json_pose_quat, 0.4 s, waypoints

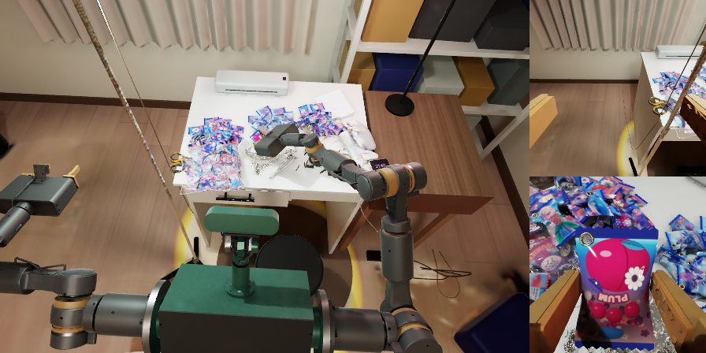R 647 -4 124, 47 59 -66, 78 -62 1, 39. L 327 500 365, 93 1 -36, 1 -100 1, 72. Camera -107 -50 1091, 52 2 -85, 6 -100 2
{"right": {"position": [0.647, -0.004, 0.124], "rotation": [0.175, -0.818, -0.399, -0.375], "gripper": 0.039}, "left": {"position": [0.327, 0.500, 0.365], "rotation": [0.000, 0.823, 0.005, 0.568], "gripper": 0.072}}

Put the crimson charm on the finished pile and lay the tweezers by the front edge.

{"right": {"position": [0.688, 0.155, 0.118], "rotation": [0.192, -0.793, -0.317, -0.483], "gripper": 0.026}}
